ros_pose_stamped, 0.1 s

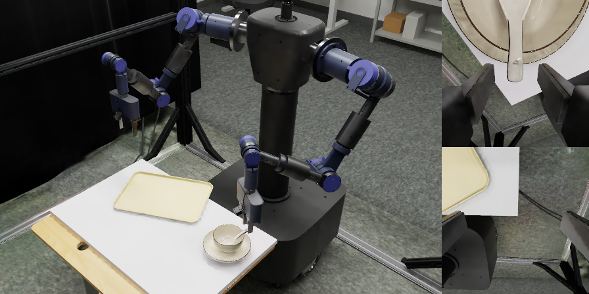R 423 -474 199, 2 1 -100, 0 -100 -1, 90. L 465 252 104, 1 -1 -100, -50 -86 0, 41. Camera 1499 1040 1343, -62 -55 -56, -67 75 0
right_pose: {position: {x: 0.4231, y: -0.4744, z: 0.1991}, orientation: {x: -1.000, y: -0.001, z: -0.008, w: 0.007}}
right_gripper: {position: 0.0896}
left_pose: {position: {x: 0.4649, y: 0.2522, z: 0.1043}, orientation: {x: 0.966, y: -0.260, z: 0.007, w: 0.004}}
left_gripper: {position: 0.0412}

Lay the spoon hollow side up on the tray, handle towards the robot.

right_pose: {position: {x: 0.4248, y: -0.4753, z: 0.2011}, orientation: {x: -1.000, y: -0.001, z: -0.009, w: 0.007}}
left_pose: {position: {x: 0.4649, y: 0.2526, z: 0.1023}, orientation: {x: 0.966, y: -0.258, z: 0.006, w: 0.004}}
left_gripper: {position: 0.0398}
